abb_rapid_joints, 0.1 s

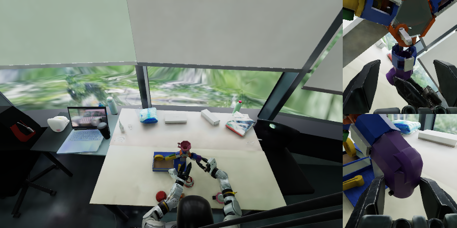R joints -45 -34 27 44 41 -11 43, 419 -92 89, 67 73 -14, 74 -68 1, 36. L joints -29 15 -46 7 -76 -31 5, 370 -9 134, 91 -37 20, -37 -48 80, 59. Camera -73 66 1016, 70 4 -71, 6 -100 0
T_ROB_R: MoveAbsJ [-45.2,-34.1,27.1,44.2,40.7,-10.9,42.7], vmax, fine, tool0;
T_ROB_R: g_MoveTo 35.6;
T_ROB_L: MoveAbsJ [-29.0,15.4,-45.6,6.8,-75.6,-30.5,4.9], vmax, fine, tool0;
T_ROB_L: g_MoveTo 59.0;

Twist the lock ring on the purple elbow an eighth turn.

T_ROB_R: MoveAbsJ [-44.8,-35.1,27.3,40.4,40.8,-8.5,40.3], vmax, fine, tool0;
T_ROB_R: g_MoveTo 0.0;
T_ROB_L: MoveAbsJ [-29.0,15.4,-45.6,6.8,-75.6,-30.5,5.1], vmax, fine, tool0;
T_ROB_L: g_MoveTo 59.5;
